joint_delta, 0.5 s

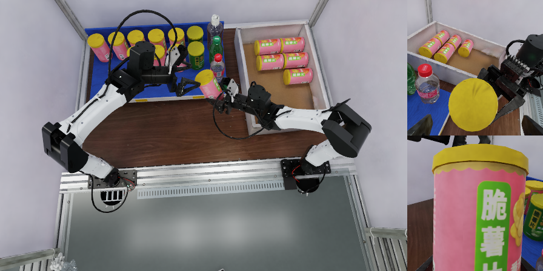R joints 50 88 40 40 -10 0, 269 -30 205, 49 86 -14, 87 -50 -2, 68. L joints -39 89 79 -18 38 3, 284 39 307, 16 -92 -37, -94 -26 24, 92. Camera -181 21 1031, 32 -1 -95, -6 -100 -1

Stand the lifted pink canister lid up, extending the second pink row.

R498486511554502500489 L498498520499522497501
